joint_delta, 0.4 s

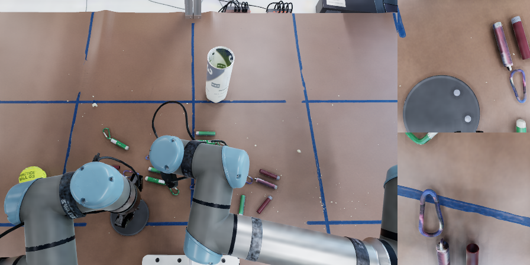R joints 18 -41 84 -112 90 -31, 367 -83 17, 11 -41 -90, 96 27 0, 12. L joints -16 -113 -111 -91 -101 -153, 258 151 51, 0 0 -100, 96 -28 0, 22. Camera 186 -20 795, 35 -1 -94, -2 -100 1

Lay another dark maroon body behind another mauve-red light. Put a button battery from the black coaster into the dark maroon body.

R500501497501502504513 L500500500500500500501
